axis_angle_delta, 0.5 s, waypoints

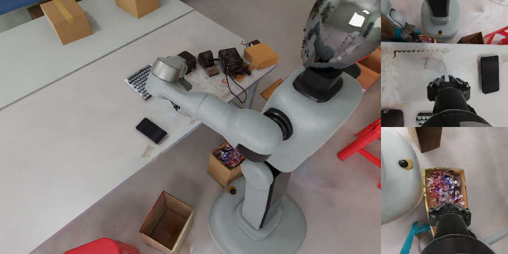R 278 -227 -444, 26 16 -95, 95 -21 22, 0. L 540 81 25, 0 0 -100, -3 100 0, 16. Camera -152 625 1105, 42 -39 -82, -68 -74 0

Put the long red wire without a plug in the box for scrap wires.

right position: 0.0 -0.2 -0.3; rotation: -0.84 -0.21 0.50 0.8; gripper: 1.7
left position: 0.0 0.0 0.0; rotation: -0.44 0.85 -0.28 0.1; gripper: 1.7
